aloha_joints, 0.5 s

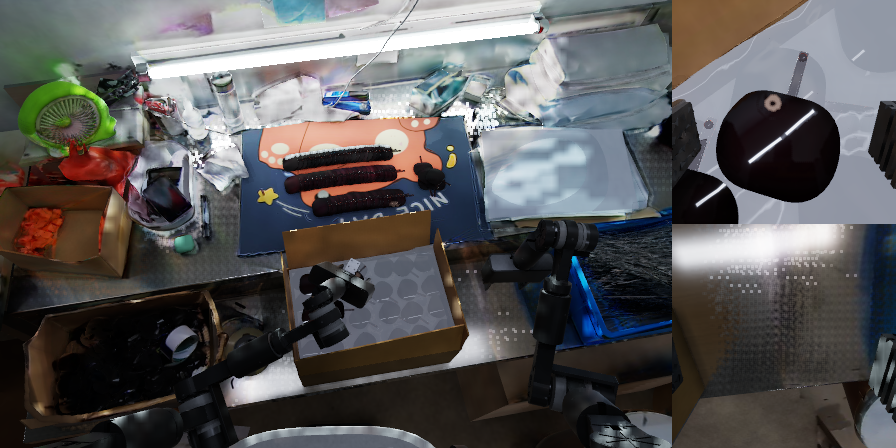R joints -70 75 101 -108 13 130 -7, 476 -436 173, 0 0 -100, -1 -100 0, 80. L joints -106 -108 157 -91 13 85 -36, 510 -57 170, 50 -30 -81, -51 -86 0, 73. Camera 53 -19 1314, 47 0 -88, -2 -100 -2
[-1.853, -1.884, 2.733, -1.586, 0.235, 1.479, -0.632, 0.91, -1.222, 1.303, 1.769, -1.886, 0.229, 2.275, -0.126, 1.00]

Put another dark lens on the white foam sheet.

[-2.080, -1.839, 2.751, -1.568, -0.097, 1.371, -0.447, 0.90, -1.222, 1.303, 1.769, -1.886, 0.229, 2.275, -0.126, 1.00]
